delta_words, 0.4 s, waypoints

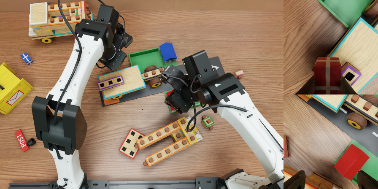R 105 729 258, -39 89 22, 60 7 79, 61. L -94 747 388, 10 98 17, 82 1 -58, 24. Camera 899, 0 94 34, 100 0 0

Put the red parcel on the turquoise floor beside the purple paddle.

R right 78 near 17 tipaway 1 cw 31 tipright 4 open 1 L right 68 down 37 near 59 tipaway 1 cw 36 tipright 3 close 24
